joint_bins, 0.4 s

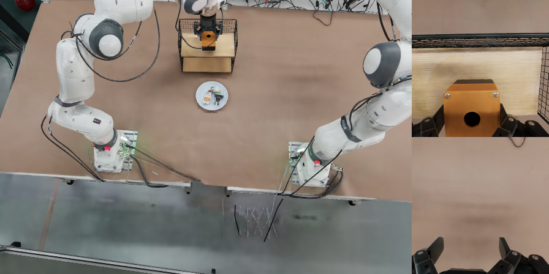R joints 13 3 -11 -94 0 96 -1, 574 -510 410, -5 -4 -100, 6 -100 4, 83. L joints -15 38 -35 -80 17 111 -53, 531 51 223, -4 -3 -100, 6 -100 2, 72. Camera -315 13 1209, 30 2 -95, 6 -100 0

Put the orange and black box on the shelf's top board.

128 128 128 128 128 128 128 255 128 127 128 127 129 129 127 99
